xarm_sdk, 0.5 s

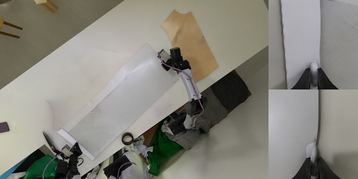R 489 -434 21, 22 15 -96, 20 -97 -11, 9. L 341 440 25, 43 -23 -87, 15 -94 32, 9. Camera 651 -161 1159, -18 1 -98, -55 -83 9
right.set_servo_cartesian([489.0, -434.0, 21.3, -173.5, -14.1, 9.8])
right.set_gripper_position(84)
left.set_servo_cartesian([340.6, 439.6, 25.0, 160.1, -21.7, 16.4])
left.set_gripper_position(86)

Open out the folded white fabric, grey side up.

right.set_servo_cartesian([488.0, -448.2, 24.1, -175.2, -14.1, 8.0])
right.set_gripper_position(0)
left.set_servo_cartesian([354.4, 467.9, 25.0, 164.3, -25.3, 15.7])
left.set_gripper_position(0)
